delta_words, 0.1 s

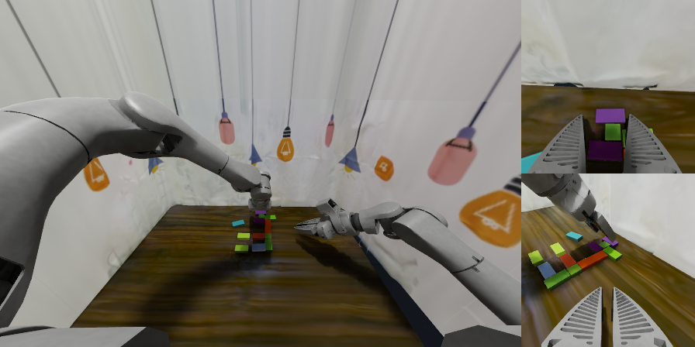R 173 515 486, -57 64 51, 66 0 75, 15. L -5 536 624, -2 82 57, 100 0 4, 71. Base. Camera 585, 0 45 89, 100 -1 0

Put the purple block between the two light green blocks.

R right 0 tipaway 0 open 1 L left 1 down 2 away 4 tipaway 0 open 1 B500500500
